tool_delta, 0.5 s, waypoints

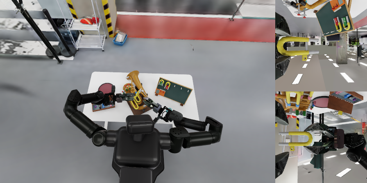R 47 1126 521, -79 2 61, -1 -100 1, 62. L -28 1125 546, 99 0 10, 0 -100 0, 45. Camera 1415, -1 88 47, 100 1 0

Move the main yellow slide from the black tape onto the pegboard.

R500502525500500500501 L500499500500500500487
